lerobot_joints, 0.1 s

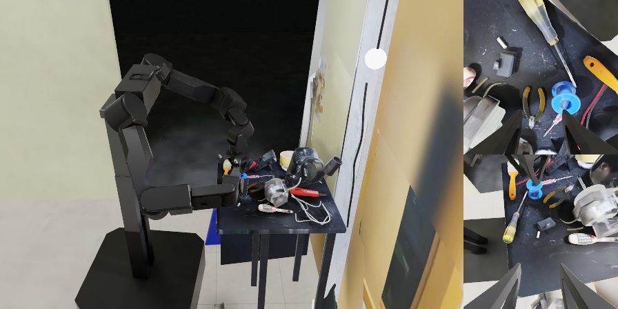R joints -38 45 34 -76 -64 73 55, 424 -223 177, 5 71 -71, 100 -7 0, 43. L joints 62 -9 -77 76 37 -76 -67, 414 -16 119, 9 -7 -99, -65 75 -11, 43. Camera 551 -1548 1251, -9 82 -56, 99 11 0
{"right_j1.pos": -37.9, "right_j2.pos": 45.1, "right_j3.pos": 34.2, "right_j4.pos": -76.0, "right_j5.pos": -63.8, "right_j6.pos": 73.3, "right_j7.pos": 55.1, "right_grip.pos": 43, "left_j1.pos": 62.3, "left_j2.pos": -9.5, "left_j3.pos": -76.8, "left_j4.pos": 75.6, "left_j5.pos": 36.6, "left_j6.pos": -75.8, "left_j7.pos": -67.3, "left_grip.pos": 43}

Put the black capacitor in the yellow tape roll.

{"right_j1.pos": -37.9, "right_j2.pos": 45.1, "right_j3.pos": 34.2, "right_j4.pos": -76.0, "right_j5.pos": -63.8, "right_j6.pos": 73.3, "right_j7.pos": 55.1, "right_grip.pos": 44, "left_j1.pos": 65.1, "left_j2.pos": -0.1, "left_j3.pos": -80.1, "left_j4.pos": 66.9, "left_j5.pos": 29.5, "left_j6.pos": -81.5, "left_j7.pos": -64.9, "left_grip.pos": 44}
